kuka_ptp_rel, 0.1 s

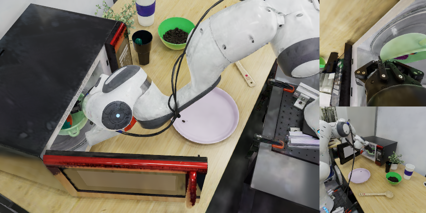R joints 36 48 -11 -81 -56 140 112, 765 274 125, 61 -39 -69, 63 76 13, 9. Camera 339 714 972, 19 -50 -84, -94 -35 0

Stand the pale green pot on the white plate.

PTP_REL {A1 -0.05, A2 0.06, A3 0.05, A4 0.08, A5 -0.02, A6 -0.02, A7 -0.01}
GRIP(0.0)
